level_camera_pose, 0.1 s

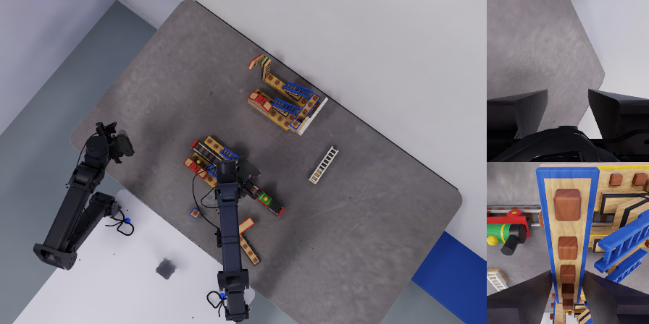R -18 1383 124, 23 93 28, -78 0 63, 31. L -452 1344 291, 11 65 75, -15 -74 66, 45. Camera 1526, -1 99 13, 100 1 0
R496846281523593528422500563031 L387836323511565575485426566045

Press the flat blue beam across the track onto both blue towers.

R495851277519596520422503562000 L387836323511565575485426566046
